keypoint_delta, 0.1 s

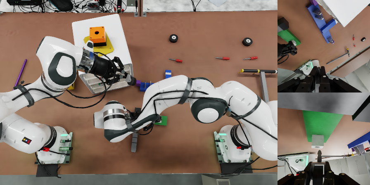R 100 942 198, 90 42 11, -6 -11 99, 29. L -60 683 342, 77 64 1, 37 -45 81, 10. Camera 1039, 0 93 36, 100 1 0

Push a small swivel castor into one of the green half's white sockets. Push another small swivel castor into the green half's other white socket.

R500503497498497528502503471 L500500500496504492504496508
